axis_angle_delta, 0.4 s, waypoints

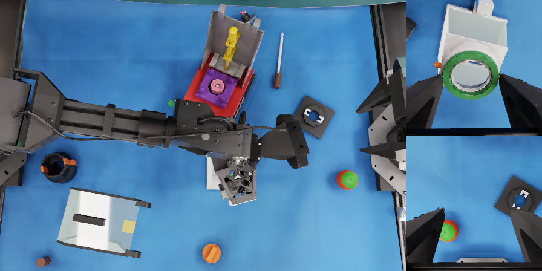R -10 -267 226, -1 50 -86, 100 0 -1, 59. L -57 -51 96, 0 2 -100, -96 -27 0, 49. Camera -153 3 790, 22 -1 -97, 1 -100 1

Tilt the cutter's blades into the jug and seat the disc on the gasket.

right position: 0.9 0.9 -0.3; rotation: 0.28 -0.29 -0.91 2.8; gripper: 6.8
left position: -0.1 0.0 1.2; rotation: 0.32 0.58 -0.75 0.1; gripper: 6.0
